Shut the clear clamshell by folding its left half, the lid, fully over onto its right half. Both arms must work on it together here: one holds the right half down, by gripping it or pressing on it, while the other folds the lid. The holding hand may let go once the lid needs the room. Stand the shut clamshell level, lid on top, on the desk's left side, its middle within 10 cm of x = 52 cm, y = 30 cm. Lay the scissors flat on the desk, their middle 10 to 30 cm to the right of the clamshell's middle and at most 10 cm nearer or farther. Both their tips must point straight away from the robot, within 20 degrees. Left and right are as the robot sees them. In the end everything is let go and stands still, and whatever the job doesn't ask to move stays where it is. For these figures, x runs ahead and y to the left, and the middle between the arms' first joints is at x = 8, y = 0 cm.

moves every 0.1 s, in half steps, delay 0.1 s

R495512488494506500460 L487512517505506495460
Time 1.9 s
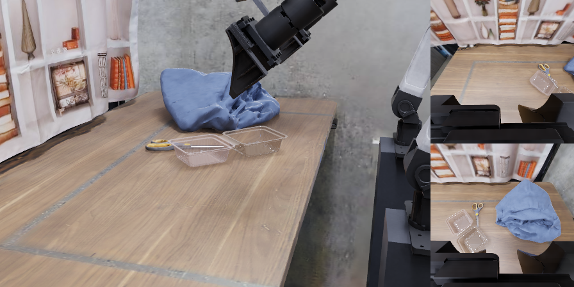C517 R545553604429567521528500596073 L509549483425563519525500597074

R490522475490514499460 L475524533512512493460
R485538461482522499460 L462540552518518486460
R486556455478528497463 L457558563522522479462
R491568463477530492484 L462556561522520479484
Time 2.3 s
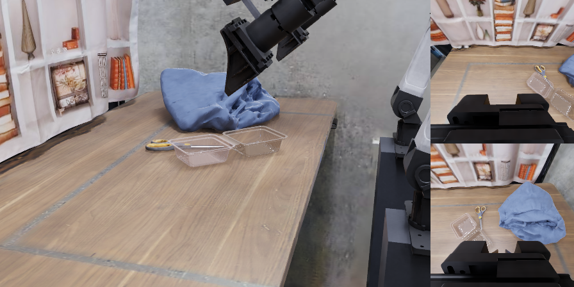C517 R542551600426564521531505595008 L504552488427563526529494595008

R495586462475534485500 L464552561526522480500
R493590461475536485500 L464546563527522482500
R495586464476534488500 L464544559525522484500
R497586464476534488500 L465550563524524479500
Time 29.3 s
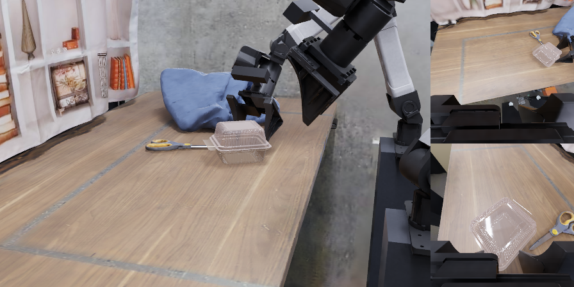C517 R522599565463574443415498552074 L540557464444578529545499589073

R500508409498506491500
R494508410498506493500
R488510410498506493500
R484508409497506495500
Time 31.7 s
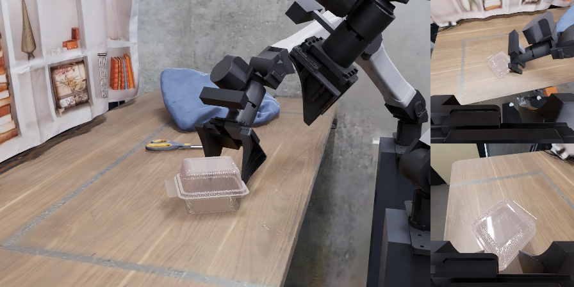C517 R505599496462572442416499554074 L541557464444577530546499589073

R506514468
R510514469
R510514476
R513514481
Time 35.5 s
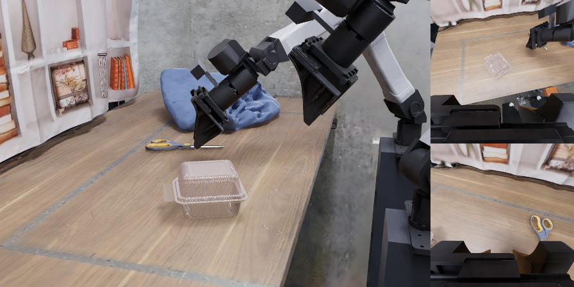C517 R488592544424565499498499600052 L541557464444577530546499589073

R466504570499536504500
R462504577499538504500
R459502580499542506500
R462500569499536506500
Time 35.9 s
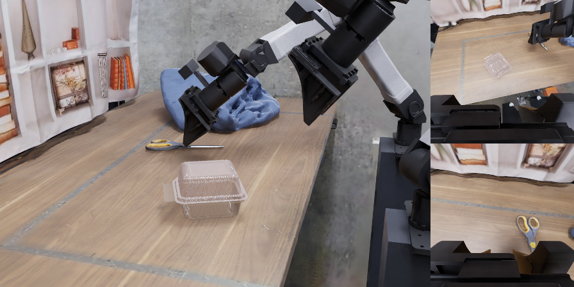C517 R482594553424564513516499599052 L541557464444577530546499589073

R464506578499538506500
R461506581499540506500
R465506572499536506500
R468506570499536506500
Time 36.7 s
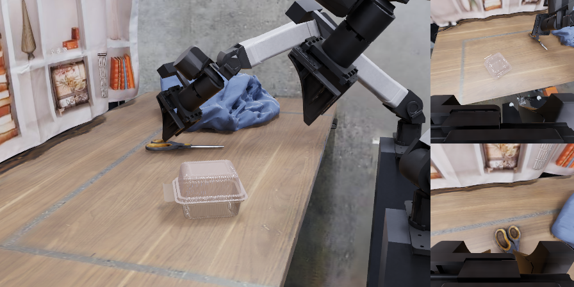C517 R471597571430562537547501588052 L541557464444577530546499589073

R488502538501516504500
R487500534501514504500
R488502532500514502500
R490504532500514502500
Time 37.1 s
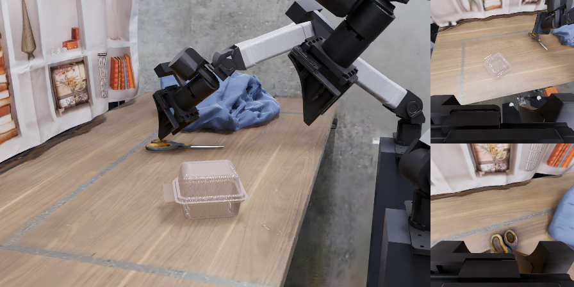C517 R468597574432561541553502585052 L541557464444577530546499589073

R489504534500514502500
R491504535500514502500
R492502531500512502500
R496500526501508502500
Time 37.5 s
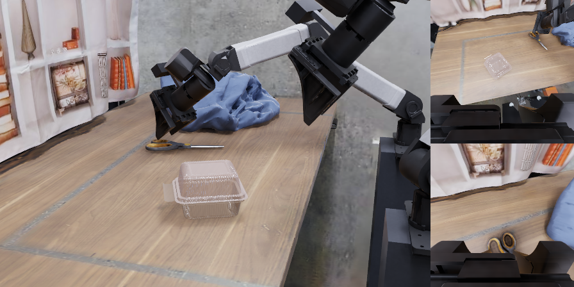C517 R467597577434561545558502582052 L541557464444577530546499589073

R497500520
R498500516
R498500516
R499500514
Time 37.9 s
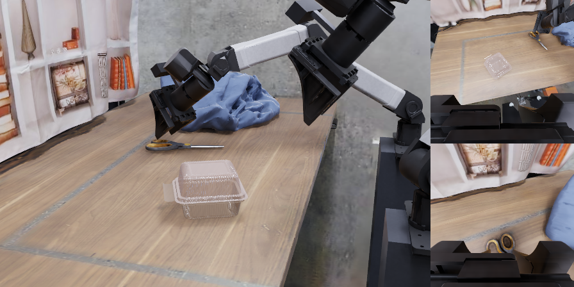C517 R467597578435560546559502581052 L541557464444577530546499589073

R499500514
R499502510
R500504506
R502504500
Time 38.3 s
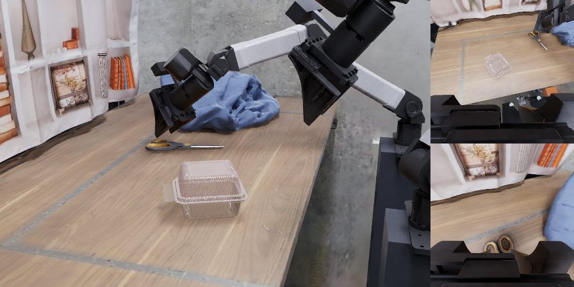C517 R466597580435560547560502580052 L541557464444577530546499589073

R502504499
R502504499
R502504499
R502506499
R502504499
R502506499
R502506499
R502504499
R510516501498500491505
R514526501495502486505
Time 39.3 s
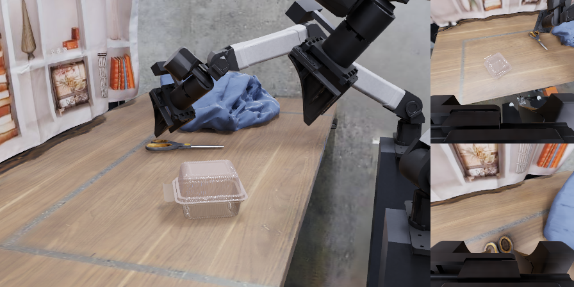C517 R466597580435560547560502580053 L541557464444577530546499589073

R510522501495502488500
R496510499494502499500
R488496497495500505500
R486492497495500505500
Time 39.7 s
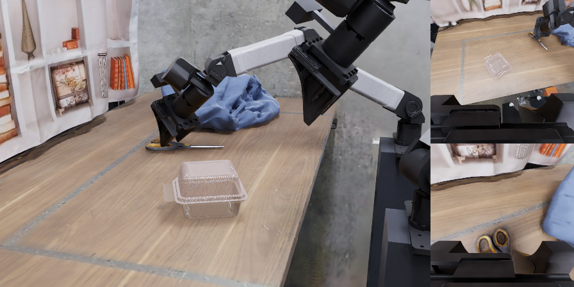C517 R470604580442566548561496579057 L541557464443577530546499589073

R488496497495500505500
R488496497495500505500
R492498498
R492502498495500503500
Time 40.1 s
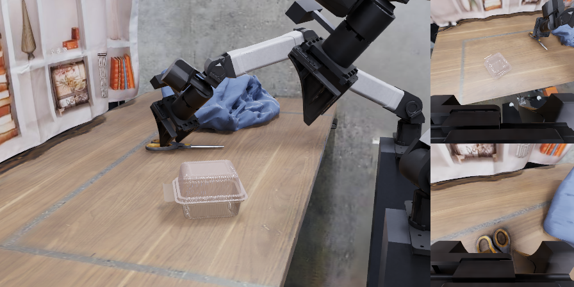C517 R470605580442566548561496579057 L541557464443577530546499589073

R494504499
R496504499
hold
R496500499
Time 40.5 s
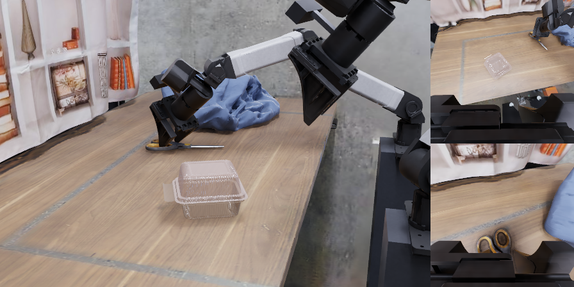C517 R469605580441565548561497579057 L541557464443577530546499589073

R496500499
hold
hold
R496500499
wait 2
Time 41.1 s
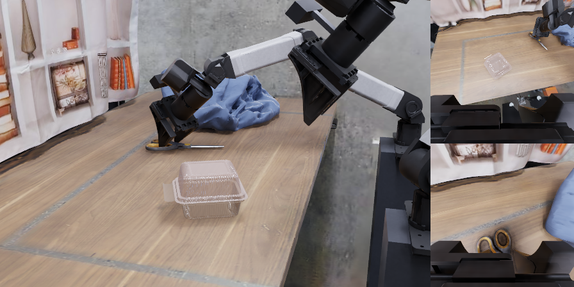C517 R469605580441566547561498579057 L541557464443577530546499589073

hold
hold
R500500498500500500460
R500500498500500500460
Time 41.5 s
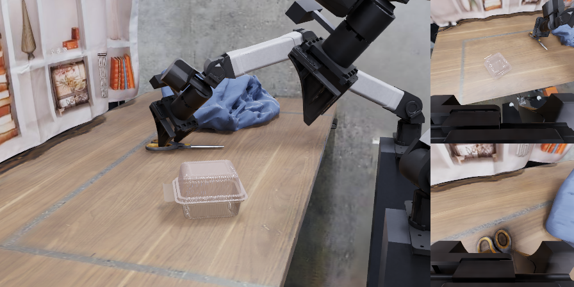C517 R469605580441566547561499579050 L541557464443577530546499589073

R500498500502500499460
R500498500502500499460
R500500500502500500460
R502500500502500500460
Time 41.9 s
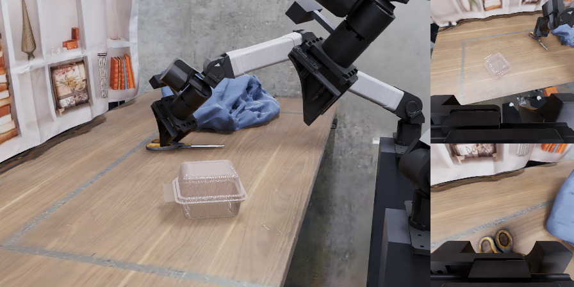C517 R469605580441566546561499579042 L541557464443577530546499589073

R502496500
R502494500
R500476500501500502490
R496458499500500506490
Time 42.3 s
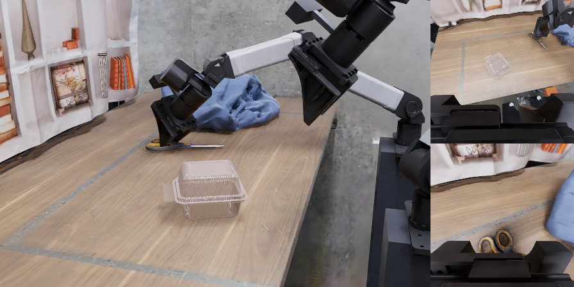C517 R468605580441566546561499579042 L541557464443577530546499589073

R508434500499500512490
R521412499500500516490
R523414500499500514490
R511416499499500514490
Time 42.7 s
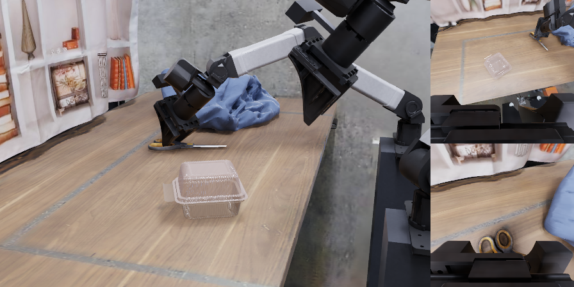C517 R471604580441566546561499579042 L541557464443577530546499589073

R499424496500500515490
R499436496499500510490
R501444496500500508490
R500442498499500510490
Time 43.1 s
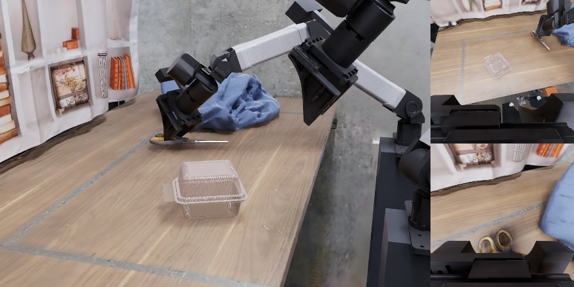C517 R471601580439565546561501579042 L541557464443577530546499589073

R499442498499500510490
R496450499499500510490
R496470499500500506490
R500494500
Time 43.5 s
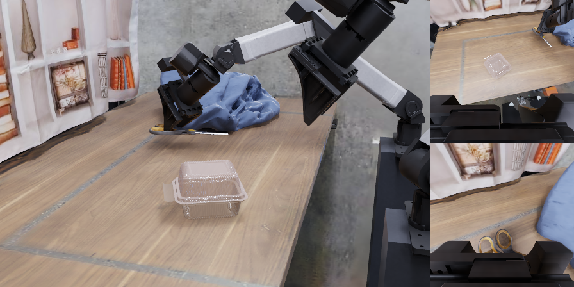C517 R471594580437562546561504579042 L541557464443577530546499589073

R502514500
R503516503
R503516503
R504516501
R502514500
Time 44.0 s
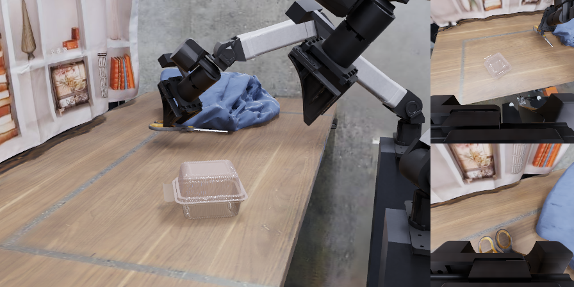C517 R471592580436562546561504579042 L541557464443577530546499589073

R501512502
R500510500
R500510500
R500510500
R508510492500490498490
R517508482502480499490
R533502467505466495490
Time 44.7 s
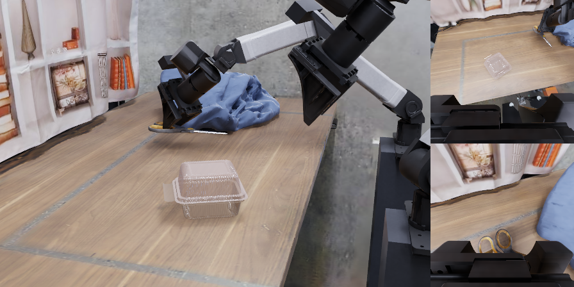C517 R471596581436561546560503580042 L541557464443577530546499589073

R535470451504454501490
R532440438502444507490
R532432430500440508490
R535442428501438504490
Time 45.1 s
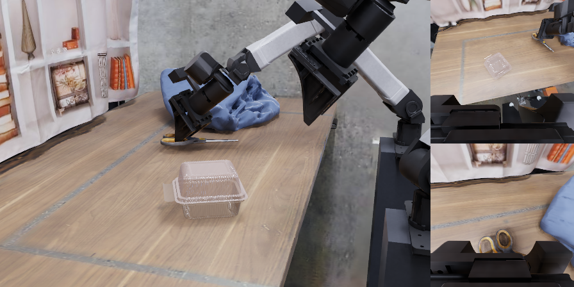C517 R478600577430562536545499589042 L541557464443577530546499589073

R538460429503436503490
R540470430504436501490
R540472430504436501490
R538466429503436503490
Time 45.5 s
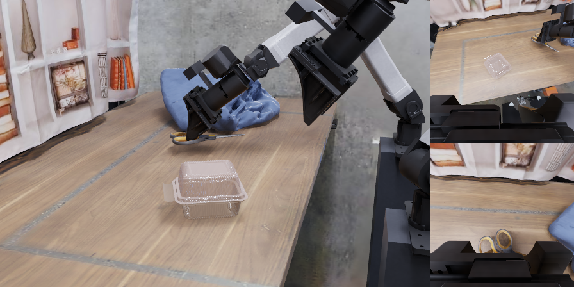C517 R485597569423562517519497598042 L541557464443577530546499589073

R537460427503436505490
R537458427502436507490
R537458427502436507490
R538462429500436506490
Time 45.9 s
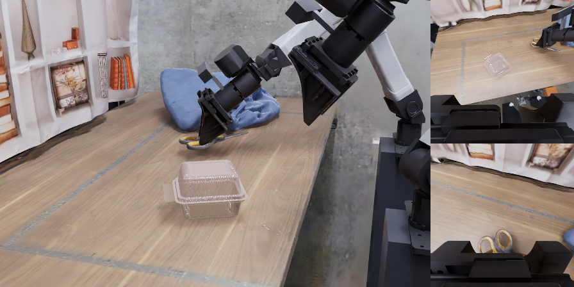C517 R492597562422563497492495600042 L541557464443577530546499589073

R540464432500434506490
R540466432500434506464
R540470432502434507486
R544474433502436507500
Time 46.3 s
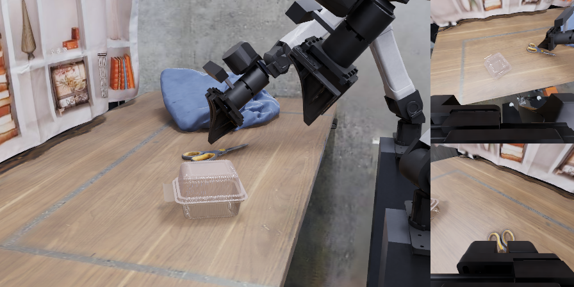C517 R497596555426563476464493593000 L541557464443577530546499589073

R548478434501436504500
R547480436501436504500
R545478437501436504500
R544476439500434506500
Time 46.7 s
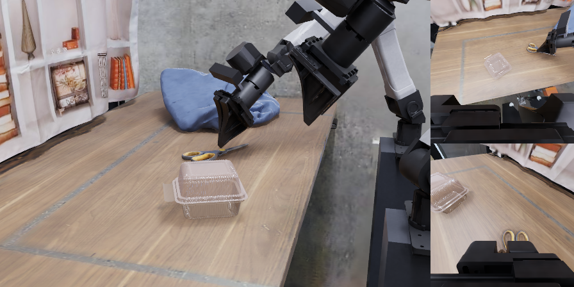C517 R503596548436565458440492579000 L541557464443577530546499589073

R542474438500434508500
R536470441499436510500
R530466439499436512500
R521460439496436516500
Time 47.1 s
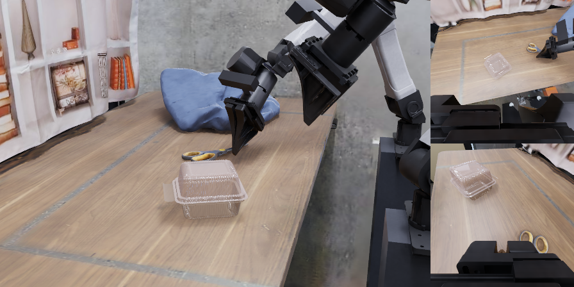C517 R512599542454569444419494559000 L541557464443577530546499589073

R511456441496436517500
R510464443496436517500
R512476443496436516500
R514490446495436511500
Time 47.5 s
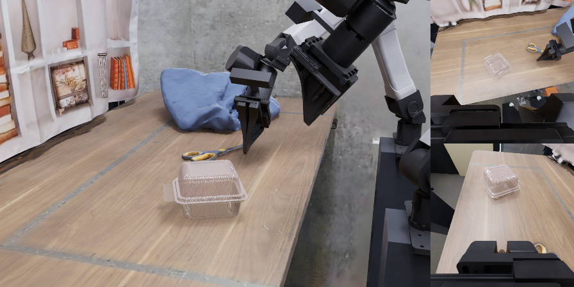C517 R518596537471569434406492534000 L541557464443577530546499589073

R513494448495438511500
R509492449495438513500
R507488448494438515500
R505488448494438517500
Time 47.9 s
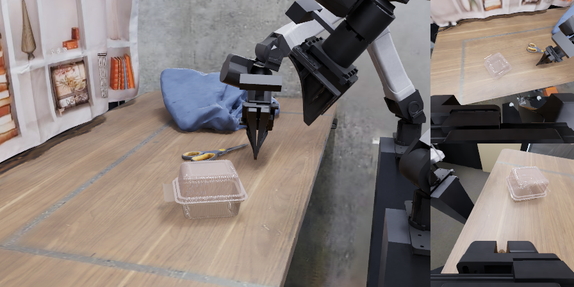C517 R523598532493571430400496505000 L541557464443577530546499589073

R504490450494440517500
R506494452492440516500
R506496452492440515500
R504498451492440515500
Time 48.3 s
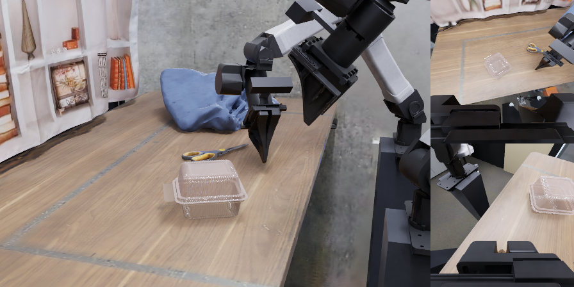C517 R528599527514572432403497476000 L541557464443577530546499589073

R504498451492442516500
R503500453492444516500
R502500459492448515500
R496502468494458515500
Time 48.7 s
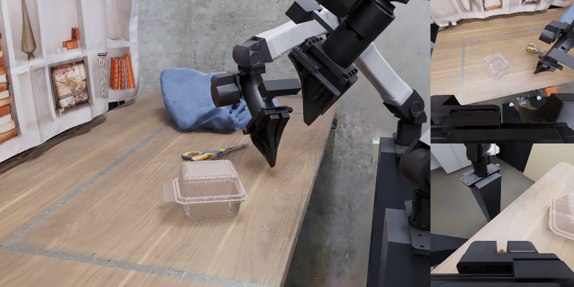C517 R532599522533571438413496450000 L541557464443577530546499589073

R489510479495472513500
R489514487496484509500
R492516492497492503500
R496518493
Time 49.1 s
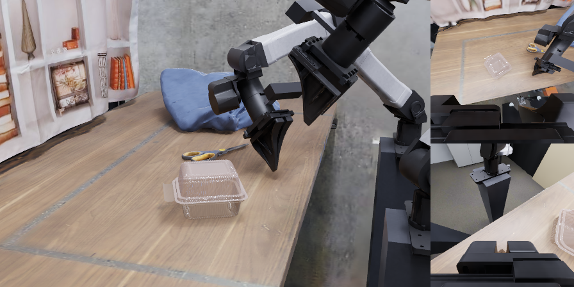C517 R532601519539571441421492439000 L541557464443577530546499589073

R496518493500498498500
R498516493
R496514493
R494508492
